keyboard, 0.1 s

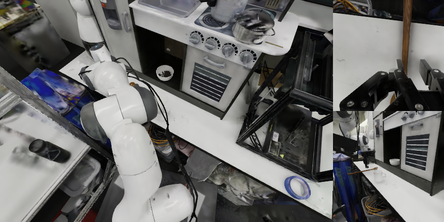R -301 812 629, 10 99 -4, -90 11 41, 29. Camera 857, 0 86 51, 100 0 0

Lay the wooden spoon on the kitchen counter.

-
